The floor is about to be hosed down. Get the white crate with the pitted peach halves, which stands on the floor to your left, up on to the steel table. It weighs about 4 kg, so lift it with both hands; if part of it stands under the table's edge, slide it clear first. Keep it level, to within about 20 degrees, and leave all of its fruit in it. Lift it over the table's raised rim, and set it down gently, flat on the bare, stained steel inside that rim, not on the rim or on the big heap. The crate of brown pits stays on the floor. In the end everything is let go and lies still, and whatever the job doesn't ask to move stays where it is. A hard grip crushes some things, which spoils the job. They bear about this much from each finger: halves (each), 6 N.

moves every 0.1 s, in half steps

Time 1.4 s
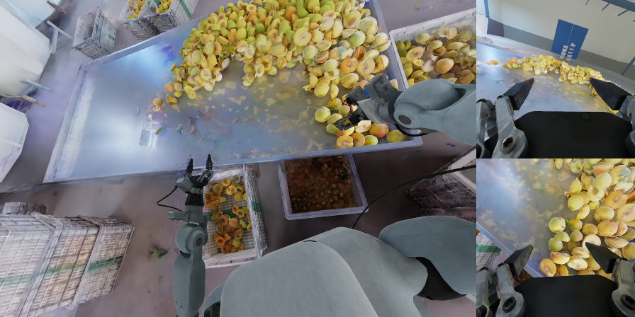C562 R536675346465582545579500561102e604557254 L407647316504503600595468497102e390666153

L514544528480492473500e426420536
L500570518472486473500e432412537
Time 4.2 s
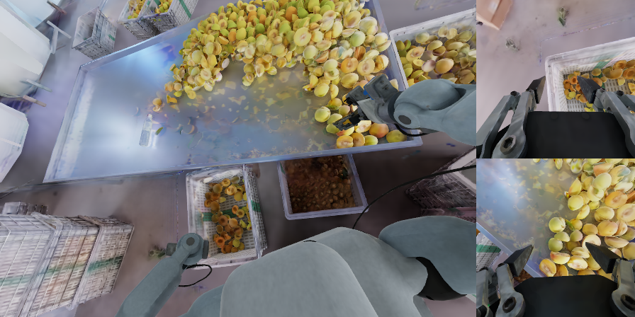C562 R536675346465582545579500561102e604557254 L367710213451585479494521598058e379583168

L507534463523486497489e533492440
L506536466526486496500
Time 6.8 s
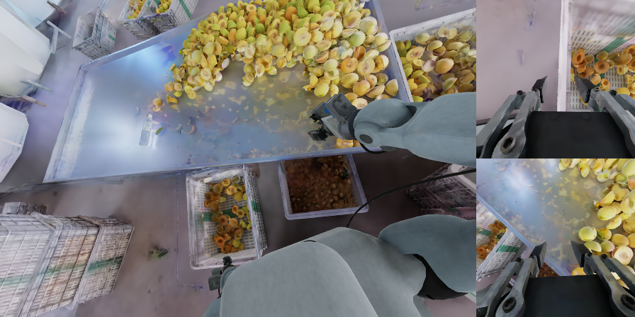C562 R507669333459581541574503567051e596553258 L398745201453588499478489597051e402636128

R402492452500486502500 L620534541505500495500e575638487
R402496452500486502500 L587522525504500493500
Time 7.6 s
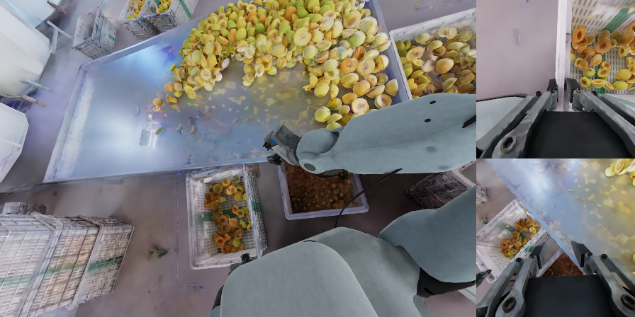C562 R468670315449580531561508579051e572548276 L415749206456590501478488597015e424655122

R402520454499486504500 L498500500500500500486e573504480
R403524457499488504500e427524567 L498500500500498502486
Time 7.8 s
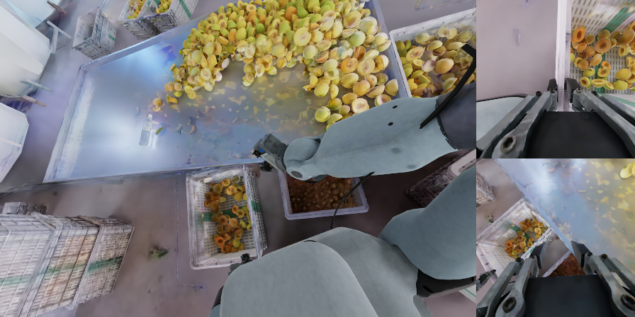C562 R458672310446579529557508582051e563549282 L415749206456590501477488597015e430655120

R407530458499490504500e431538576 L498500491500506502486
R404534455497488503500 L495500485500512500490e545458474
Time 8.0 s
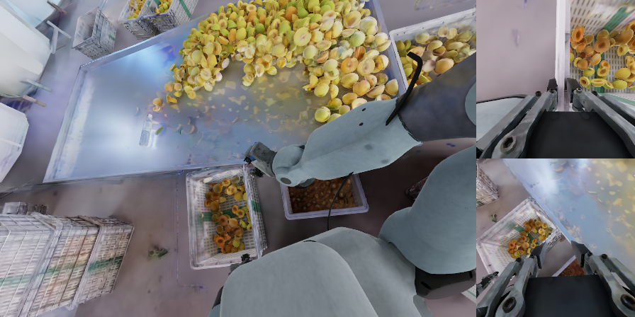C562 R449675306444579527554509584051e556552289 L415749206456590503481487597015e430653119

R408542456497488503500 L494500472498516500490e555436466
R411544460499492504500e417556565 L491500459498516501490
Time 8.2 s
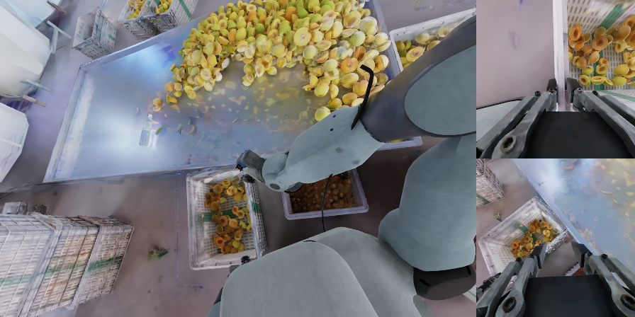C562 R439680302443578525550510586051e546556294 L414749204456589506487487598016e433647117

R419556462498492501500e421574572 L489500450498520501490
R417562460497492503500 L486502445498522501490e507398479
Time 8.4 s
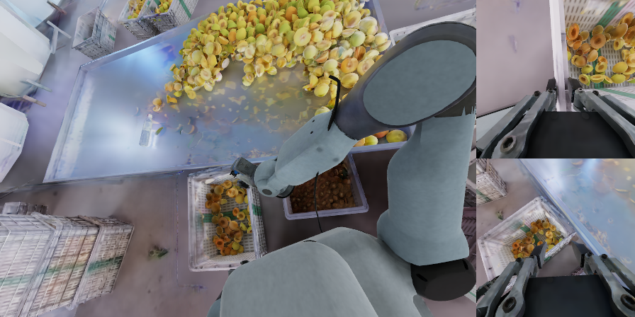C562 R431686298441578522548511587051e538563300 L414749201456589510494486599018e431637115

R425570468 L485502443496522501483e512400484
R431578469e415588546 L485502441496520501482
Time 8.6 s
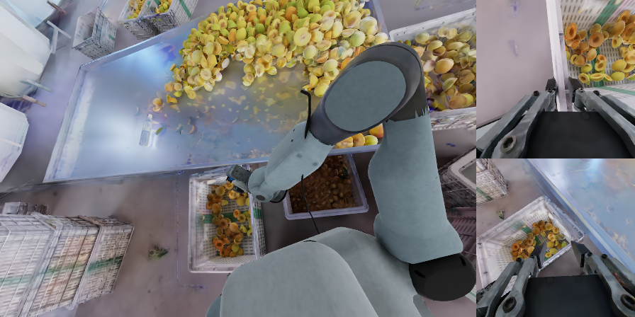C562 R424693295441578522547510588051e528570303 L412749196457589514502486599020e431628114

R442586476e430606551 L485502443496518501481
R449592473 L484502445494514499490
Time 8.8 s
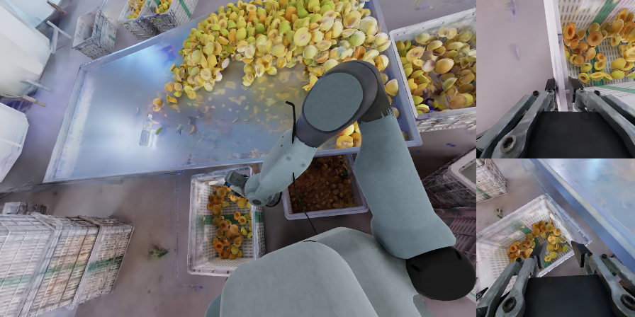C562 R419702292441578522546511588051e521581308 L411748192457589516507486599020e429620114

R461592481 L482502446494512499490
R470592487e482640549 L483502449496510501490
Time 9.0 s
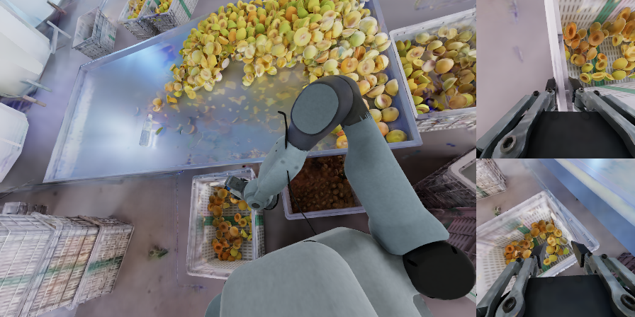C562 R415711290440577522546510588051e517591312 L409748189458589517510486599020e427616115

R500500500500500500500 L500500500500500500490
R500500500 L500500500500500500480
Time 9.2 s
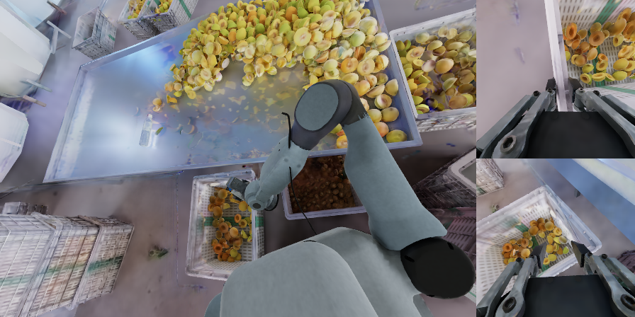C562 R415712291441578522546510588051e518598315 L409749188457589515510488599019e426615115

R487500503 L506498510504502499482
R499522494 L504496507504504499482
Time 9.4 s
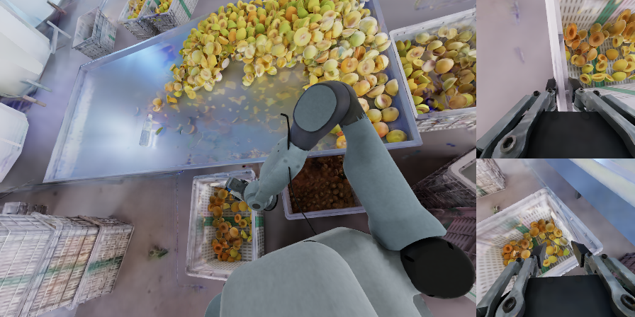C562 R414713290441577522546510588051e517598315 L409749188457589516510487599019e426615115

L504494507502504499482
L504494507
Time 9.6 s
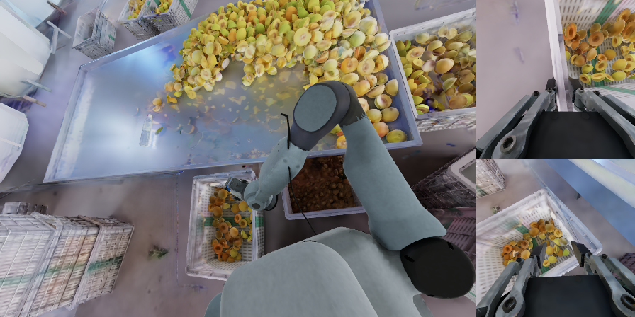C562 R414713290441577522546510588051e517598315 L409749188457589516510487599019e426614115

L504494507
Re490486491 L504494507e500494500
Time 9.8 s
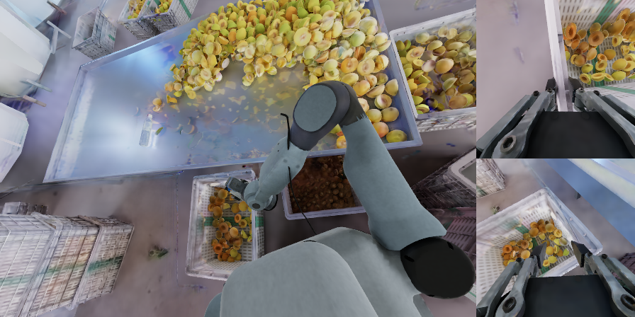C562 R414713290441577522546511588051e517598315 L409749188458589517511487599019e426614115

Re490486491 L504494507e502494500
R501498504 L504494507
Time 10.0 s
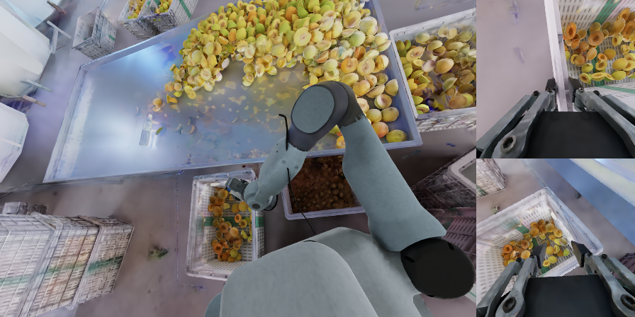C562 R414713290440577522546510588051e516597314 L409749188458589517511487599019e425614116

L503496507
L503496507
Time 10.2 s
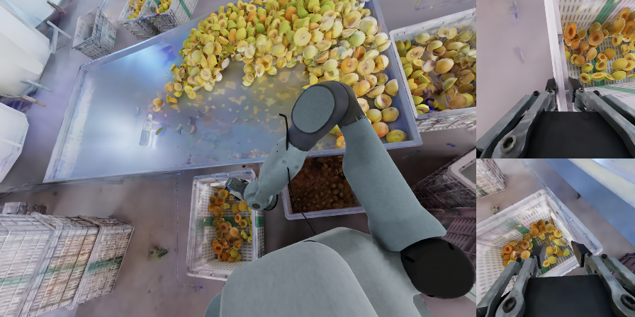C562 R414713290440577522546510588051e516597314 L409749188458589517511487599020e425614115

L503494507
L501496506
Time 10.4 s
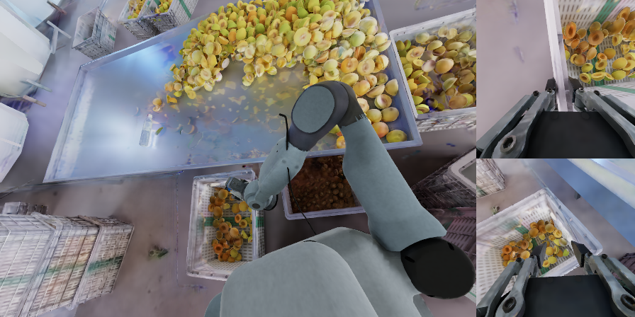C562 R414713291441577522546510588051e516597314 L409748187458589517511487599020e426614115

L498496508
L498496508
L498496508
L498496508
L497496505
L497498505
L497498505
L497498505
R499504498 L496498499
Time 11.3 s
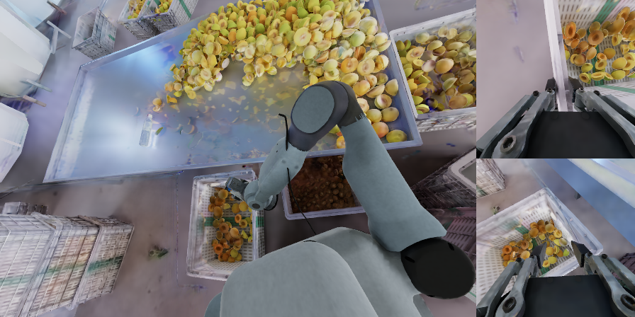C562 R414713290440577522546510588051e516596314 L410748188458589517511486598020e426613115

R499508498 L494500492
R499514496500496500500e516546520 L490500483500504500490
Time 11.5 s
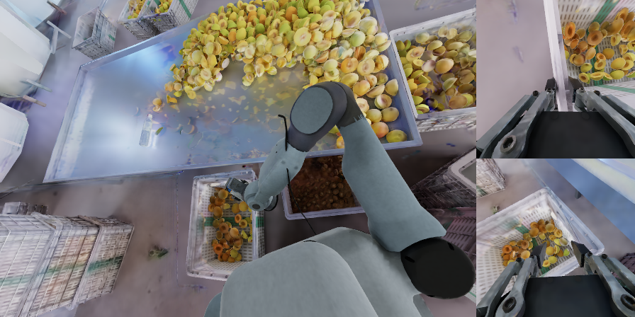C562 R414714290440577522545510589051e516598315 L409748188459589518512485598021e426612115

R499518496e525560526 L486502472498506501490
R499524494498496500500 L484504461496506501490
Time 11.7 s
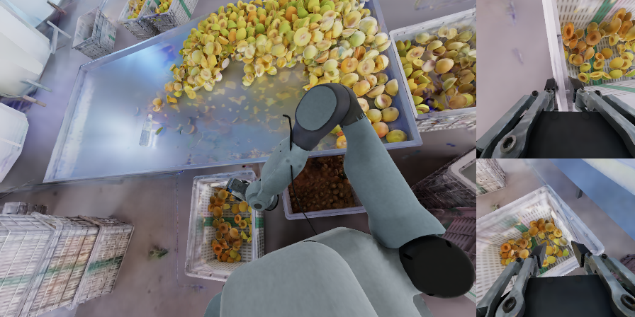C562 R414716289440577521544510589051e518603317 L408748186459589520514485598022e426609116

R494522490498494500500 L482506453496504501490
R497526495500494500500e519552517 L481506450494504501490e505468505
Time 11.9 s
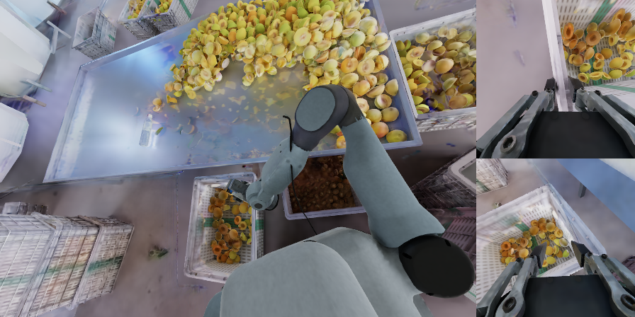C562 R413718288439577519541510591051e519607318 L406748184459589521517485597022e426606117

R497528493500492500500e526566521 L483506451494504501490
R500528492496494499500 L483506451496504501490
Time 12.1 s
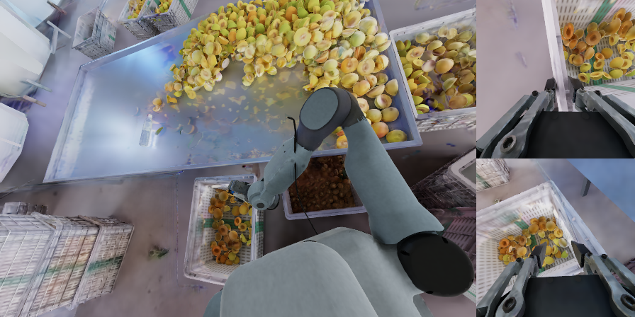C562 R414721287439577517539510592051e521612319 L405748181460589522519485597022e426604117

R495522495498494501500 L481506448496504501490
R497524497500494500500e519550508 L482506446494504501490
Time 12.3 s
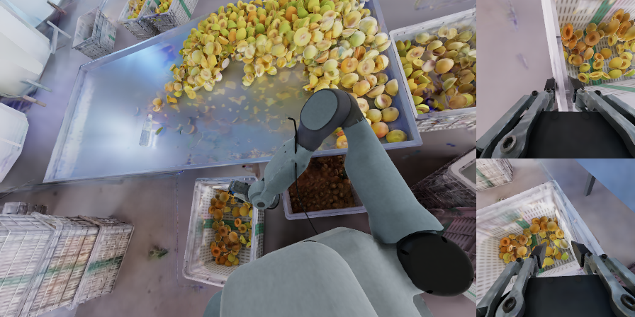C562 R413723287438577515536511593051e522615320 L403748179460589524521484596022e426601118

R501528496498496500500e522560509 L480506444494502501490
R499524494 L480506444494502501490
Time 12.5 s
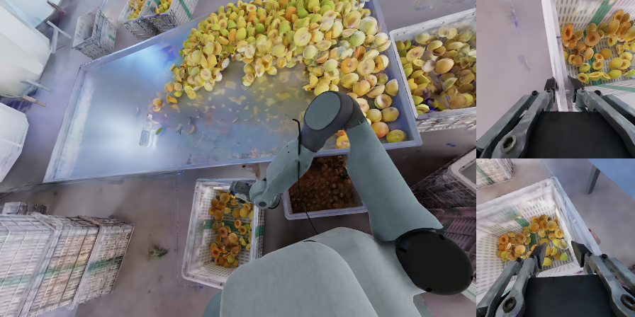C562 R413726286438577514535511593051e524620321 L402748177460588525523484596022e426599118

R497518497 L481508442494502501490
R496514499 L481508440492502500490
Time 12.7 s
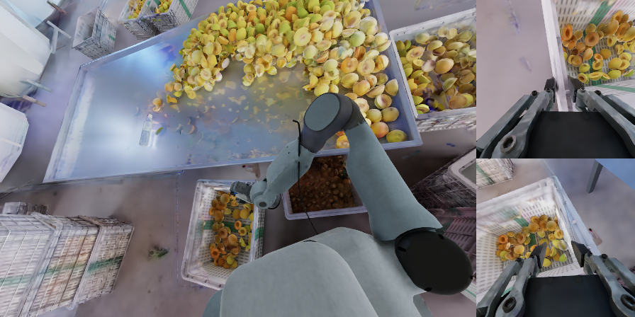C562 R413728286438577513535512593051e524622321 L400747175461588526525483595022e426597119

R498512500e510534502 L480508436492502500490
R500506500e514534503 L481508434492502500490
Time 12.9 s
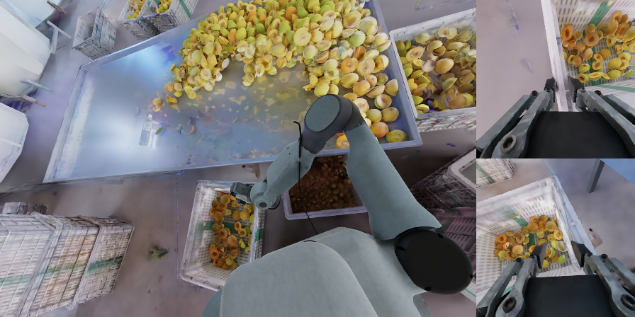C562 R413729285438577513535512593051e524625321 L399747173461588527528483595023e426596119

L481510432492502500490
L480510429492500500490
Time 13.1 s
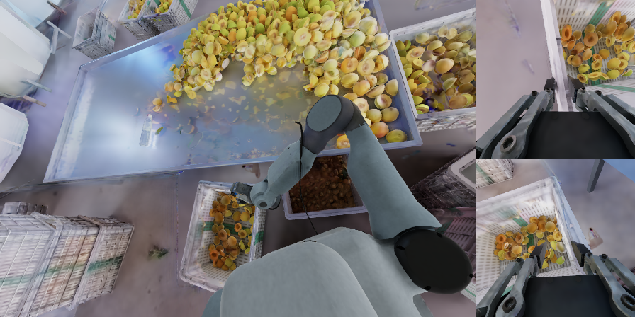C562 R413729285438577513535512593051e525626321 L398747171462588528529482594023e426595120

L479510425490500500490
L479510423488500499490
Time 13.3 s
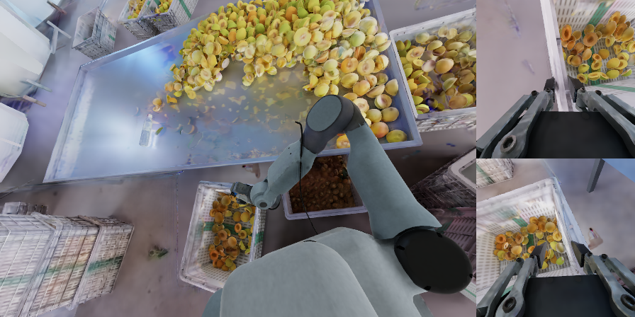C562 R413729285438577513535512593051e525626321 L398747171462588529530482594023e426594120

R500500500 L500500500500500500490
L500500500500500500476
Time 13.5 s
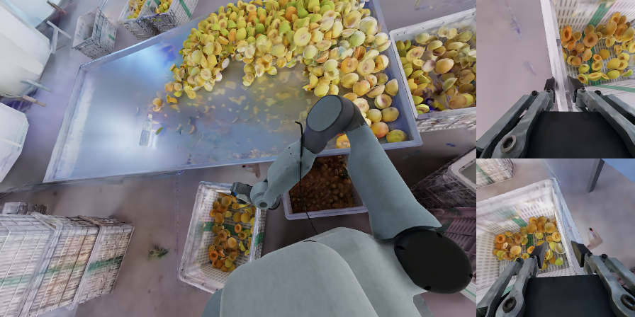C562 R413729285438577513535512593051e525626321 L397747170462588529531482593023e425594120

L508502502503500497478
L501504494500502498478
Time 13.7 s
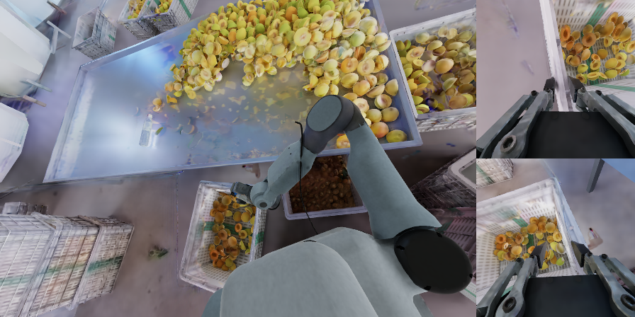C562 R413729285438577513535512593051e525626321 L397747171463588531532481593024e426594120

L500504492498500500477
L500504492
L492504492497494503520
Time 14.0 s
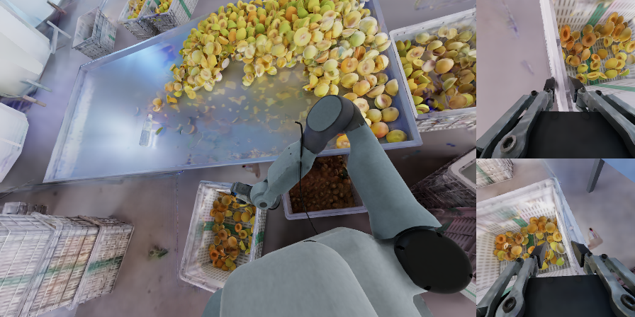C562 R413729285438577514535512593051e525626321 L397747171463588531531481593024e426594120

L481504493496490509520
R489500512 L462504495497486514517
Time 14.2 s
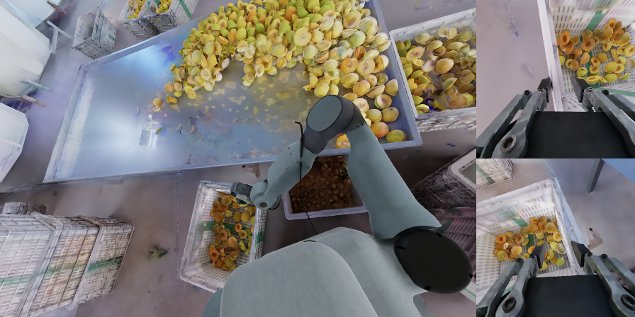C562 R413729285438577513535512593051e525626321 L395746173458586530530482594039e426596119

R479500526500496500500 L452508485493482513505
R465502543500494500500e502504500 L434512482491482512500
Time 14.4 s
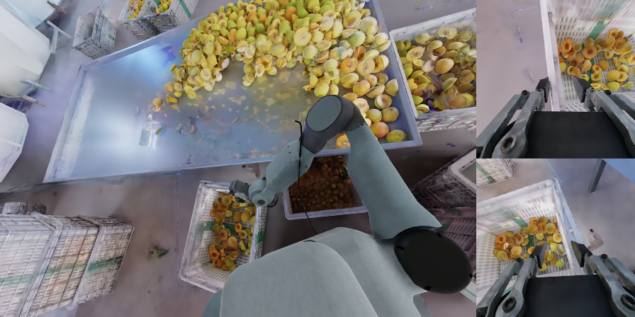C562 R410729288438578511532512594051e525627321 L389746174452584527526484595042e427599118

R458504556502494500500e500506500 L419512485491482510500
R458518558501494502500 L411512483491484510500
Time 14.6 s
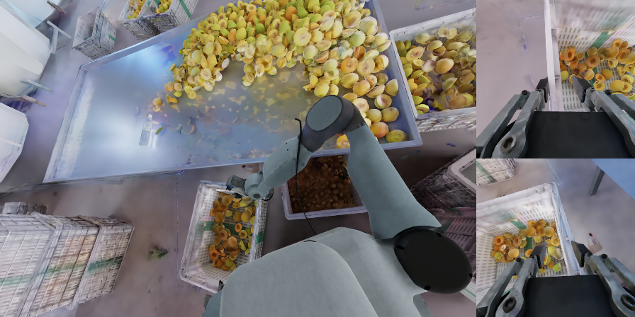C562 R407729292438577511531512594051e525627321 L383746175449582525523485596042e426602117

R463532551500492502500 L411512483491484512500
R480554534 L412514479491482512500
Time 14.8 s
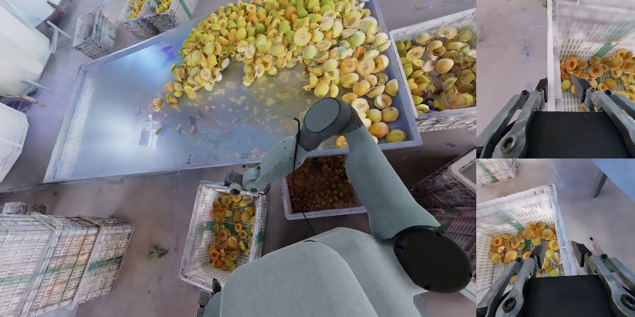C562 R402733297436577508527512596051e523629321 L372746177443579521518488598042e424608117

R490566524502498499500 L412514481493482513500
R496566507 L421514477491482512500e468542505
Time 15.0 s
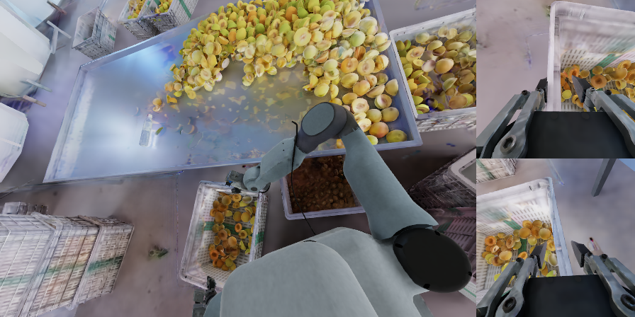C562 R402740298436577508526512596051e522633320 L363747178438576517514489598042e422612117

R501558506 L434514474491482510500e470540507
R501540504500500500475 L457514473493488504484
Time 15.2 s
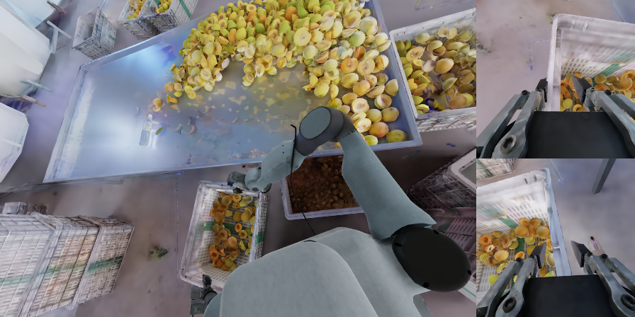C562 R402745299437577508526511596048e521636319 L357747179434574514511490599040e419616118

R502530500498500500475 L470514470494492501484
R498514501500500500460 L483512469492494498462
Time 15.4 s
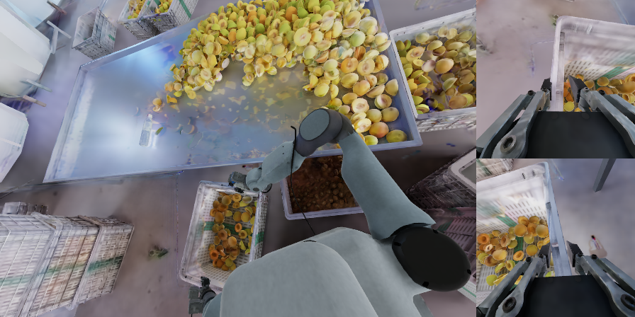C562 R402747299437577507526512596025e520637319 L355747178434574512509492599024e418617118

R500506502500500500469 L491510477494496499470
R500500500500500500482 L495506486498498500482
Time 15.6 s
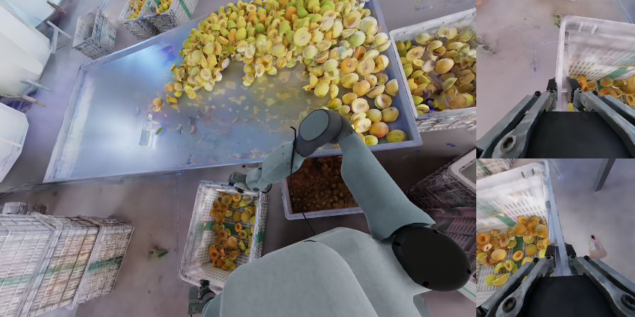C562 R402747299437577508526512596014e520637318 L355748177434574511508493599016e418617118

R499500498500500500487 L496506489498498500484
R499500498500500500487 L496506489498498500484
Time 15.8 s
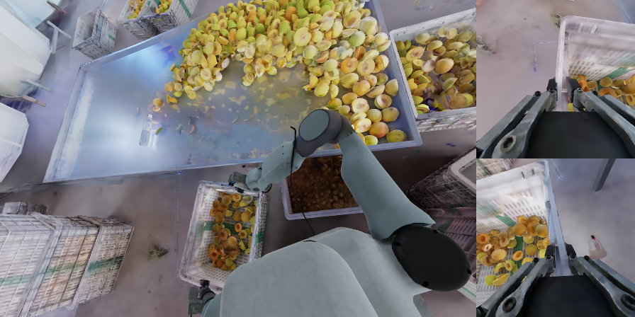C562 R402747299437577508526512596014e520637318 L355748177434574511509492599016e418617118

R500500498500500500487 L496506489498498500484
L496506489
L497506487
R495492495 L496502493
R490486489 L496496499
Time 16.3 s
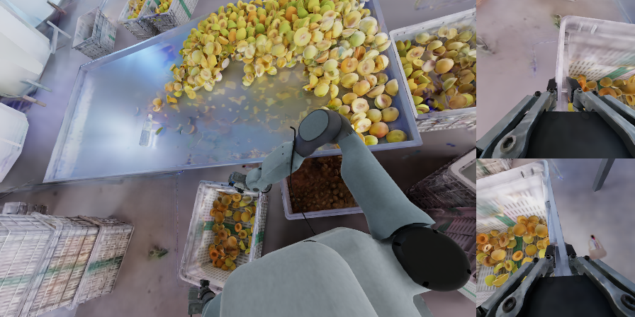C562 R402747299437577508526511596015e520637318 L355748177434574511509493599016e418617118

R487480487 L495492503
R482472481 L494488509
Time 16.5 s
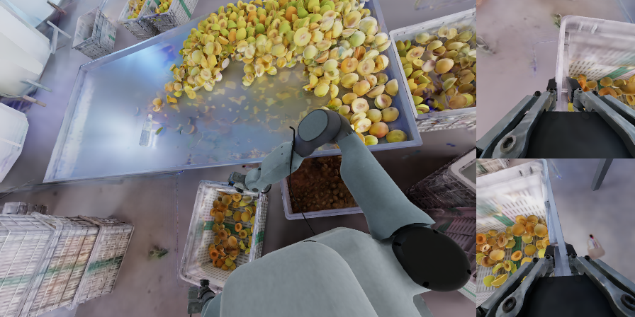C562 R402747300438578509528510596016e519636318 L355747177435575511508493599016e418616118

R480466473 L491486510
R478462464497498505490 L489484512500500500490
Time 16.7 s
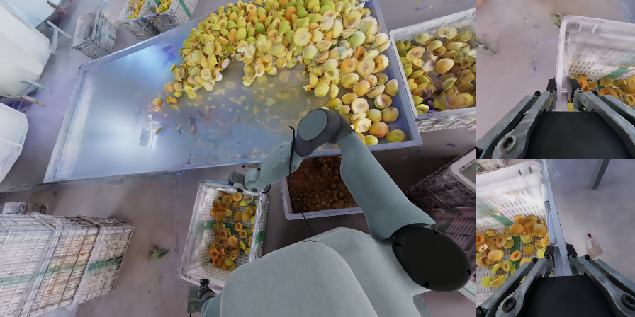C562 R403747300439579511528509595017e519636318 L355747178435575510508494599016e418616118

R483464459496500507490 L488488507500502500490
R486466456496500509490 L488492505501504502490
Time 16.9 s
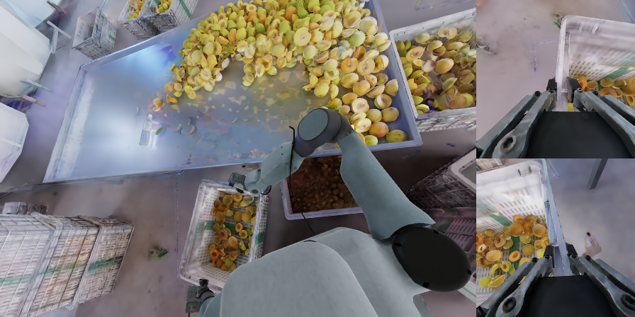C562 R404747300440579512531508595017e520636319 L355746178436576511509494599017e417615118

R493468451494500509490 L488494505501506502490
R496468446494502509490 L487494503501508502490
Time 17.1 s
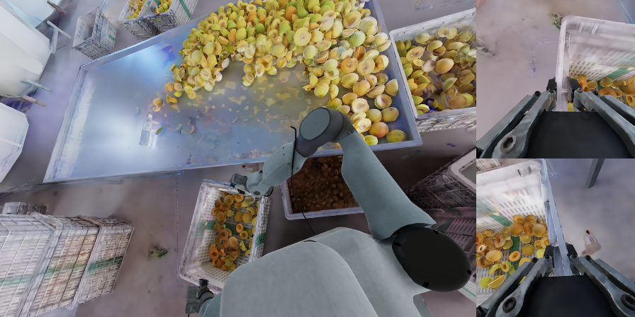C562 R406747299441579513532508594017e520636319 L355746178436576512511494599017e417614118

R501468443496504509490 L487494501501508502490
R502468441496504509490 L488494499501508502490
